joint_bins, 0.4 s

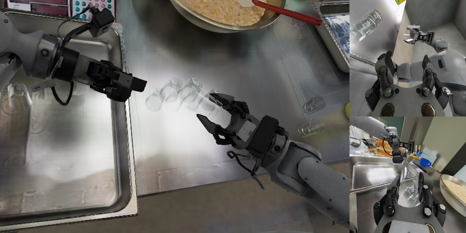R joints -78 -38 51 -119 -70 -6 -14, 378 -33 225, 54 83 13, 77 -55 33, 46. L joints 30 -43 -33 -74 -51 -24 -80, 411 116 235, -21 -95 -21, -37 -13 92, 73. Camera 151 196 704, 37 -29 -88, -11 -96 26

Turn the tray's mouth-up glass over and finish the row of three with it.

147 147 141 115 174 109 201 84 90 131 157 150 147 104 103 166
